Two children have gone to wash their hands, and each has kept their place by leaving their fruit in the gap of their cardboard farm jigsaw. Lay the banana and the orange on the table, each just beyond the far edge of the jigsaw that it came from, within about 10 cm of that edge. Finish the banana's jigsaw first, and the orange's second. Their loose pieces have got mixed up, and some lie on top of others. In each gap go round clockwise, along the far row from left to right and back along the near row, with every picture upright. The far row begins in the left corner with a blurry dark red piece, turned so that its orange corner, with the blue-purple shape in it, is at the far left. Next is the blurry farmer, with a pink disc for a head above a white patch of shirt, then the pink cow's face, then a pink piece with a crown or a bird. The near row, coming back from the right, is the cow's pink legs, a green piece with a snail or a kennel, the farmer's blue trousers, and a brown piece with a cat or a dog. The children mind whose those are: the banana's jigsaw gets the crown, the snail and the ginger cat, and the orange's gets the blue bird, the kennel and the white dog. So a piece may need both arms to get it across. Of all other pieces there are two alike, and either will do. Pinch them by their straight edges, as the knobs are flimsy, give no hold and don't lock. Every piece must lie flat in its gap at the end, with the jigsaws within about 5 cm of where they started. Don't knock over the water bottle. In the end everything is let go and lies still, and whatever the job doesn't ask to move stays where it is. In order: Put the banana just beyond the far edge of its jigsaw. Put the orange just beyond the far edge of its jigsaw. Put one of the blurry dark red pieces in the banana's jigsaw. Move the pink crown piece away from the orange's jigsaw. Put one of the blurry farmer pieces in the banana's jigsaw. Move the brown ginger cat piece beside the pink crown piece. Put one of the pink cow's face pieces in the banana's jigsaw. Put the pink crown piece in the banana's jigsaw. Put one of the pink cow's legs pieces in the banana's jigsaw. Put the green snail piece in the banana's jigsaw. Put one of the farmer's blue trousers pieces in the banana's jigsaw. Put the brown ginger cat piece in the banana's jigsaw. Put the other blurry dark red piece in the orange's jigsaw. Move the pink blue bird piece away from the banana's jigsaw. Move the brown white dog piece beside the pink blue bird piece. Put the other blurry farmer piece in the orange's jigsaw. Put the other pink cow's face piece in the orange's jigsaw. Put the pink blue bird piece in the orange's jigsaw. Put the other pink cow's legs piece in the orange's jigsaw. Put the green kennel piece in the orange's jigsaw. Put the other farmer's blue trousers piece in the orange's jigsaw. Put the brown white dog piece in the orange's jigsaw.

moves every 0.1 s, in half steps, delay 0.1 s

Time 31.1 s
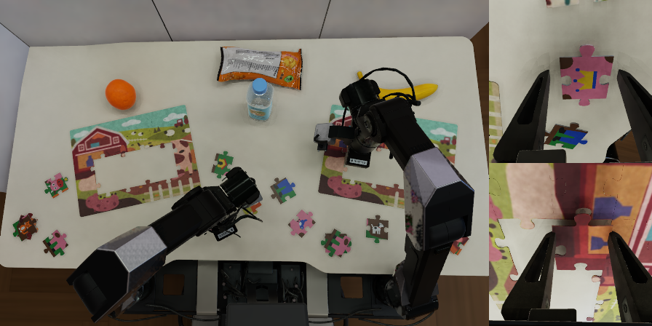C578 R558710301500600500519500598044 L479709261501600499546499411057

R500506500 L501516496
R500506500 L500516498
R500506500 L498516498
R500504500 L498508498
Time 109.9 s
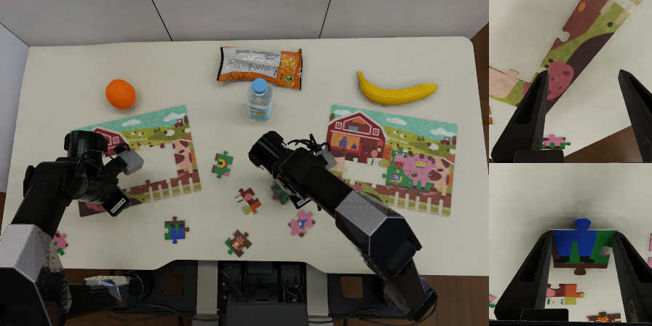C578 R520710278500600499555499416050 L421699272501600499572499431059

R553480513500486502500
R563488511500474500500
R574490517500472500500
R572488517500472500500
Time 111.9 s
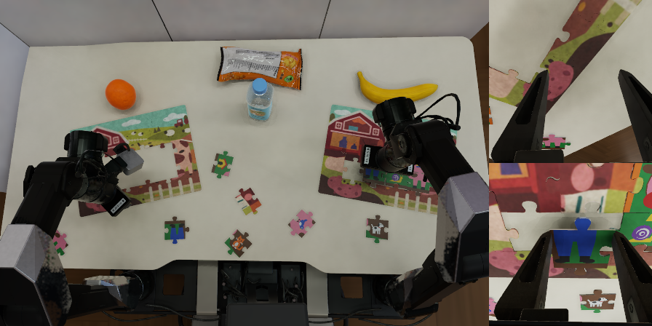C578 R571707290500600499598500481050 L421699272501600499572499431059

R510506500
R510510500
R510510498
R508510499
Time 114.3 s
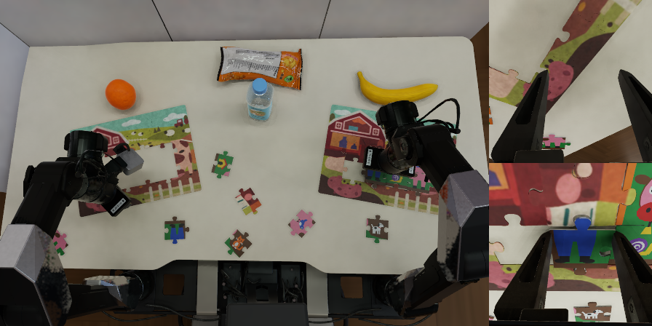C578 R573711290500600499598500480052 L421699272501600499572499431059

R500500500500500500505
hold
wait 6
R482476491500504500500
R467454484500508500500
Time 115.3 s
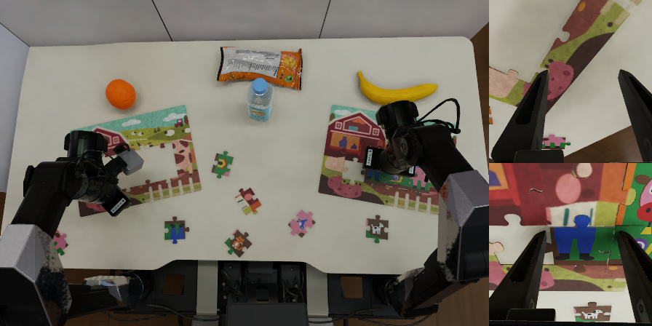C578 R573711290500600499598500480060 L421699272501600499572499431059

R443456476502510502500
R431470470504510501500
R451488477
R455494476500504500500
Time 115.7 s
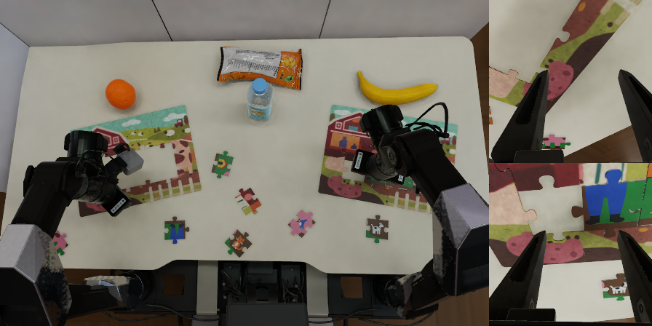C578 R564705285500600500596500472060 L421699272501600499572499431059

R450498473500512500500
R439498465498508500500
R439498465498508500500
R439500465500510500500
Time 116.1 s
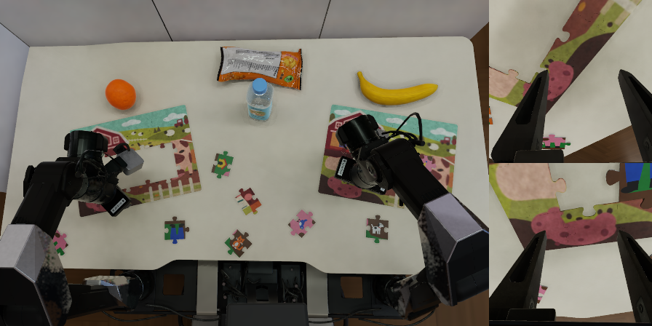C578 R555704280500600500593500463060 L421699272501600499572499431059

R437500467500510500500
R439498467500510500500
R439500467500510500500
R437500467500510502500
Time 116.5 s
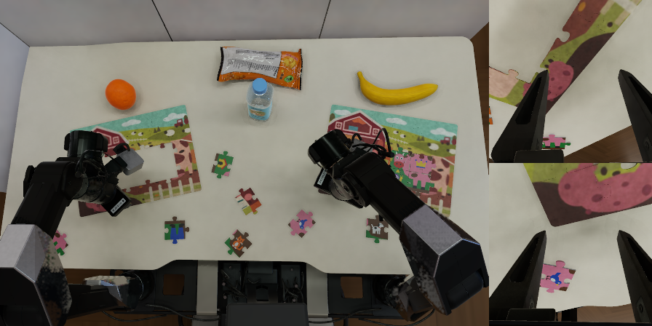C578 R544704274500600500589500454060 L421699272501600499572499431059

R437500467498508500500
R439500467498508500500
R437500467500510500500
R439500467500510500500
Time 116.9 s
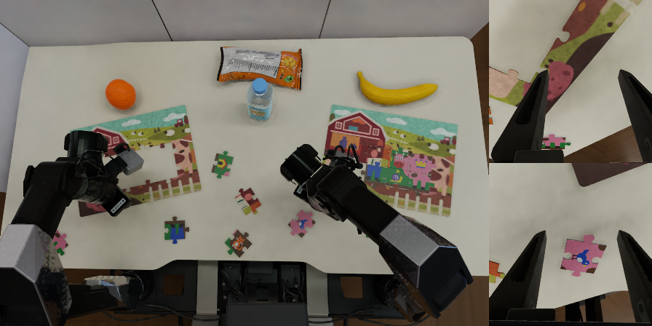C578 R533704269500600500584500446060 L421699272501600499572499431059

R439500467500510500500
R439500467500510500500
R439500465500510500500
R439500465500510500500
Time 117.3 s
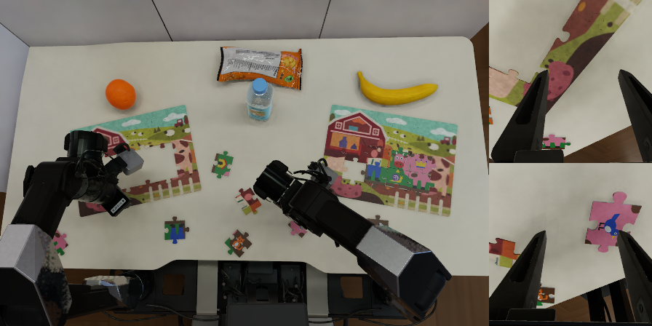C578 R522704263500600500578500438060 L421699272501600499572499431059

R439502467500510500500
R437502467500508500500
R437502465498506500500
R439502465
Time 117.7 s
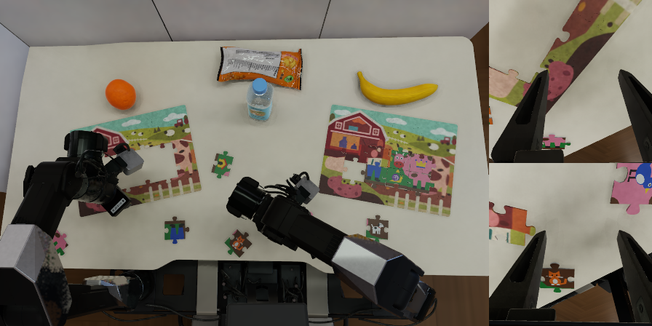C578 R512704258500600500573500432060 L421699272501600499572499431059

R439502467
R441504466
R448506469
R461506477
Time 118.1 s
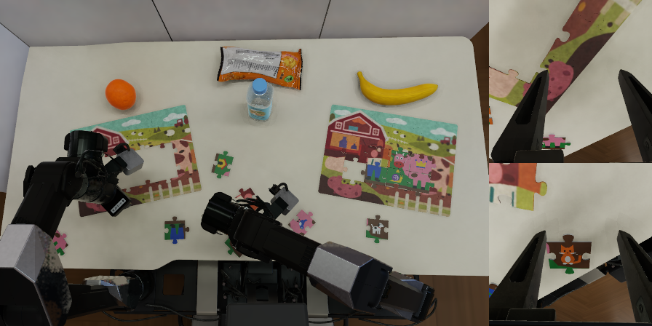C578 R501704253500600500572500431060 L421699272501600499572499431059

R470506481
R474506482
R476508482
R483506487
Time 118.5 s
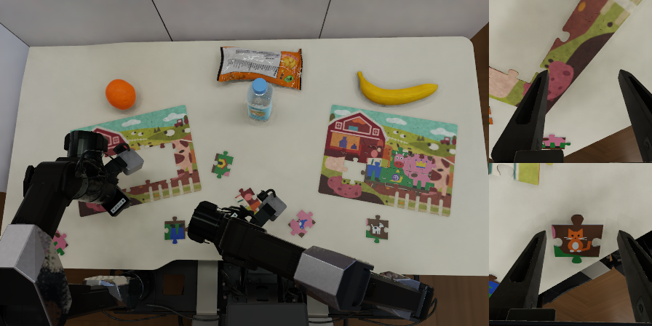C578 R495705249500600500572500431060 L421699272501600499572499431059

R488508490
R490510492
R490512490
R492514491
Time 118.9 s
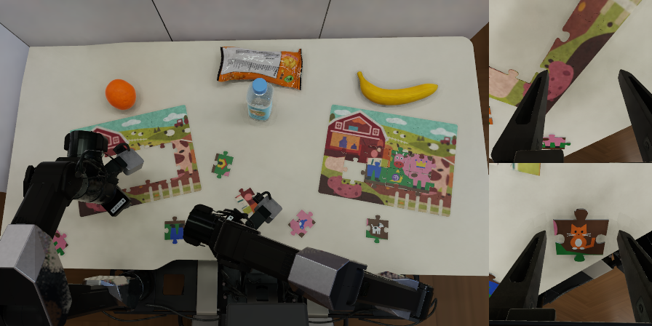C578 R493706249500600500572500431060 L421699272501600499572499431059

R497516492
R499512494
R499506492
R499502494
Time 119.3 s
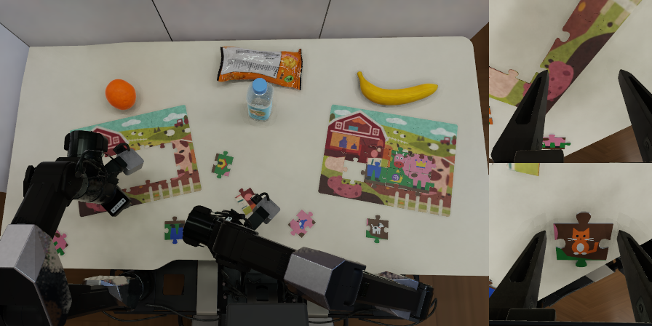C578 R492709248500600500573500431060 L421699272501600499572499431059

R499502494
R499500494
R497500494
R497500494
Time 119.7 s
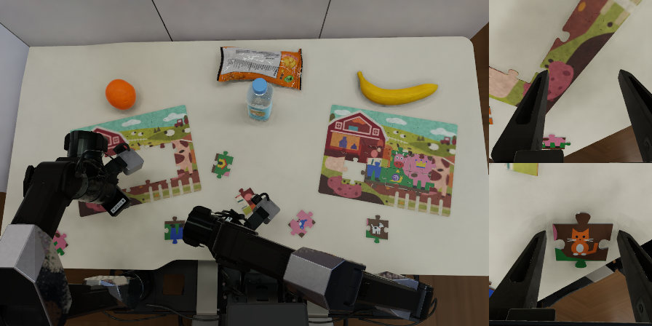C578 R492709248500600500573500431060 L421699272501600499572499431059

hold
hold
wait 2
R500506500
R500512500
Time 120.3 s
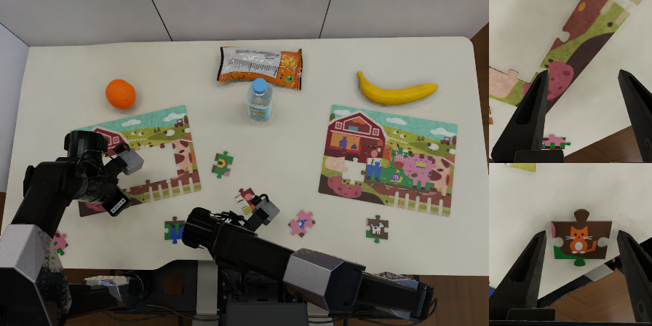C578 R492709247500600499573499431060 L421699272501600499572499431059

R500512498
R500510498
R500512500
R500512500
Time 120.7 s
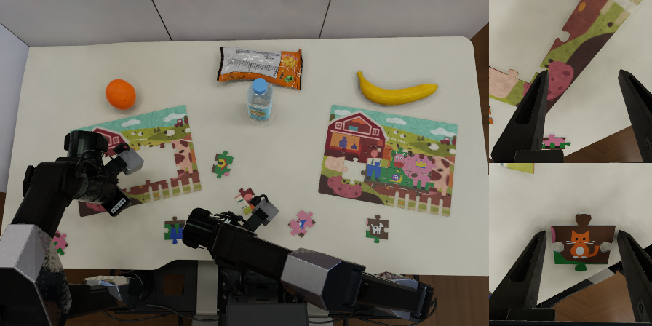C578 R491712247500600499573500431060 L421699272501600499572499431059

R502506500500500500484
R502502500500500500484
R500502502502500500491
R500502502502500500495
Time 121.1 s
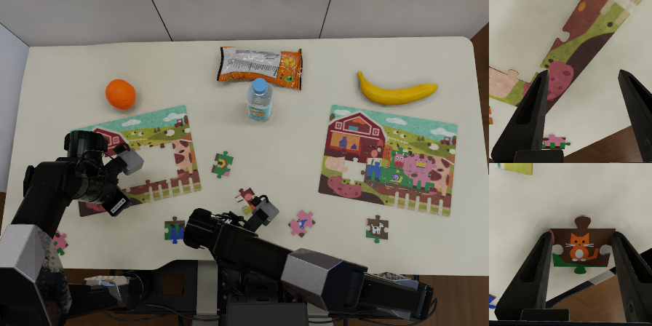C578 R492712247499600500573500431049 L421699272501600499572499431059

R500502500500500500495
R500500500500500500495
R500488500500500500505 L481502495498496502500
R500474500 L463502488498490502500
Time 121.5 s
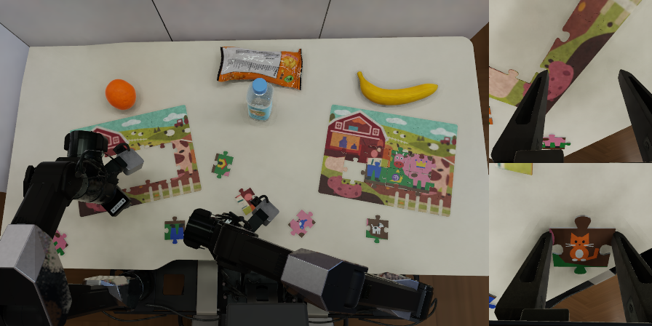C578 R492712247499600500573500431049 L421699272501600499572499431059

R521462514500494500500 L452504484500486500500
R540456529500488502500 L452504482500486500500
R536468528500494500500 L467502488500490500500
R543478533500494500500 L468502490500490500500
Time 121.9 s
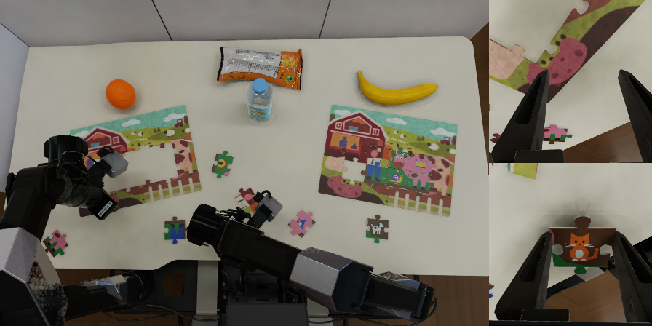C578 R495706249499600500576500435049 L413699270501600499577498437059

R551490535500486500500 L461504487500490500500
R563494543500488500500 L450504483500486500500
R563490543500490500500 L450504483502484502500
R558494540500488500500 L450504483502484502500
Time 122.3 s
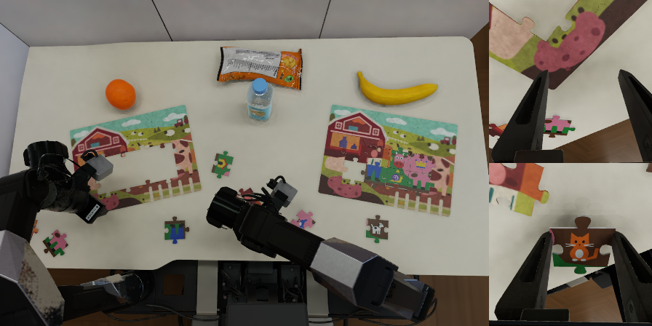C578 R503705255500600499582500443049 L407700267501600498581498441059

R556498538500488500500 L450504481500486500500
R556498538500488500500 L448504483500484500500
R556498538500488500500 L448506483500484500500
R556498538500488500500 L450506483500486500500
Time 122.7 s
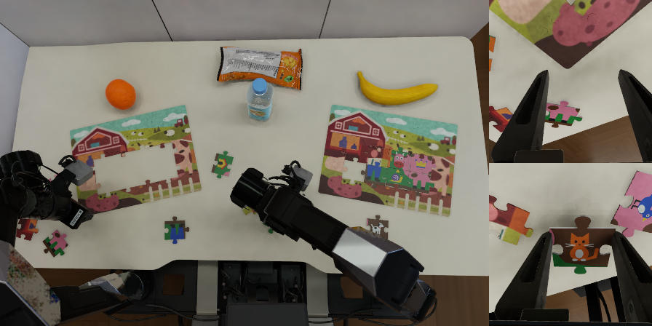C578 R515704262500600499588499453049 L396700264501600500586499450059

R558498538500488500500 L450506483498484500500
R556496537500490500500 L450506483498484502500
R556496537500490500500 L448506485500486500500
R556498538502488500500 L448506485500486500500
